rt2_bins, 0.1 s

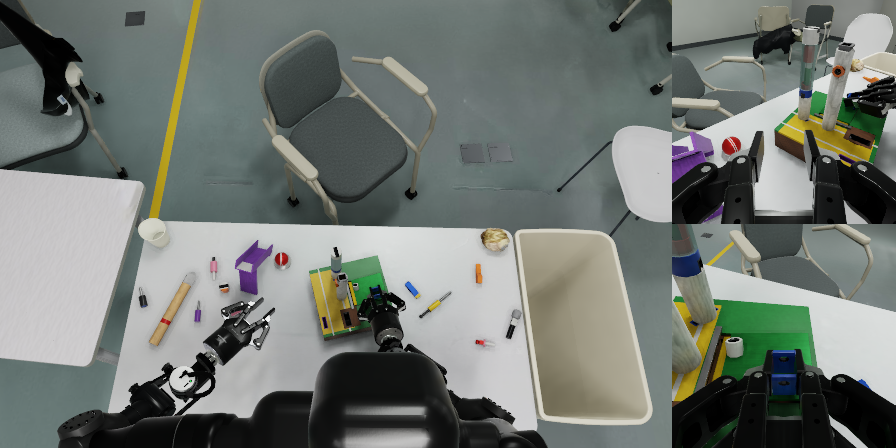R 399 -59 85, 85 19 -50, 28 -95 11, 21. L 308 227 201, 76 -60 -26, -62 -78 0, 38. Camera 28 29 1372, 41 3 -91, 6 -100 0

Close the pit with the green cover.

0 127 130 128 128 128 128 255 128 128 128 128 128 128 144
